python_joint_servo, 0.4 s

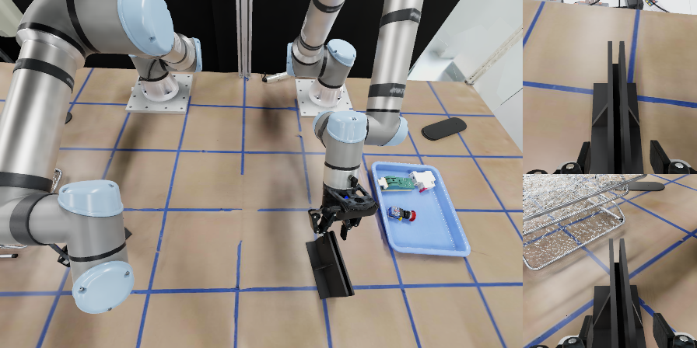R joints 92 -41 55 -66 -127 144, 647 -384 128, -48 -62 -62, -79 62 0, 55. L joints -92 -114 -111 -11 96 -9, 678 249 130, 56 9 -82, 15 -99 0, 56. Camera 818 20 709, -50 6 -87, 2 100 6
right.servo_j([1.604, -0.714, 0.964, -1.146, -2.220, 2.508])
right.gripper.move(0.055)
left.servo_j([-1.605, -1.985, -1.942, -0.185, 1.675, -0.151])
left.gripper.move(0.056)

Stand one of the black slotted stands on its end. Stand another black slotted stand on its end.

right.servo_j([1.607, -0.692, 0.989, -1.194, -2.223, 2.505])
left.servo_j([-1.603, -2.036, -1.952, -0.125, 1.674, -0.149])
left.gripper.move(0.055)
